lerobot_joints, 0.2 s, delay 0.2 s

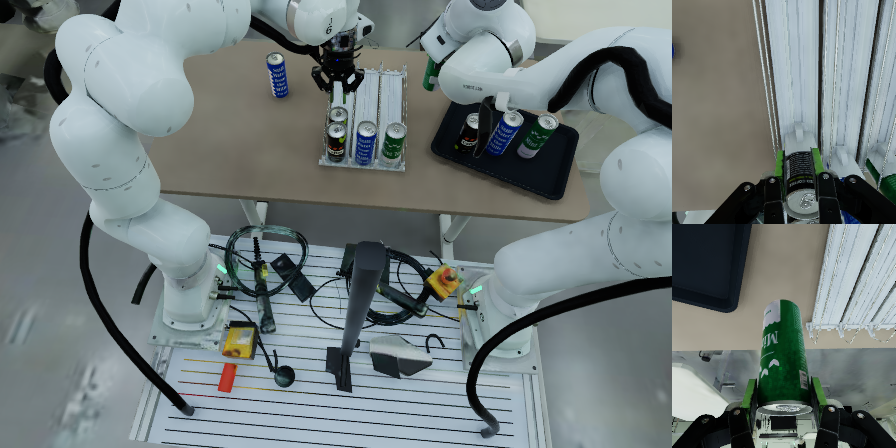R joints 21 -14 3 -135 -26 149 -136, 545 -194 217, 56 -2 -83, 2 100 -1, 53. L joints -19 6 -17 -112 -2 116 -36, 452 66 126, -7 -1 -100, -1 -100 1, 29. Camera -305 16 907, 43 3 -90, 8 -100 1
{"right_j1.pos": 20.7, "right_j2.pos": -14.1, "right_j3.pos": 2.8, "right_j4.pos": -134.6, "right_j5.pos": -25.6, "right_j6.pos": 148.8, "right_j7.pos": -135.5, "right_grip.pos": 63, "left_j1.pos": -19.2, "left_j2.pos": 5.8, "left_j3.pos": -17.2, "left_j4.pos": -112.1, "left_j5.pos": -2.1, "left_j6.pos": 115.6, "left_j7.pos": -35.7, "left_grip.pos": 35}

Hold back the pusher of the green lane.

{"right_j1.pos": 23.2, "right_j2.pos": -25.3, "right_j3.pos": 1.5, "right_j4.pos": -145.4, "right_j5.pos": -23.3, "right_j6.pos": 149.4, "right_j7.pos": -139.0, "right_grip.pos": 15, "left_j1.pos": -23.1, "left_j2.pos": 13.5, "left_j3.pos": -18.8, "left_j4.pos": -103.1, "left_j5.pos": 0.8, "left_j6.pos": 113.9, "left_j7.pos": -42.2, "left_grip.pos": 35}
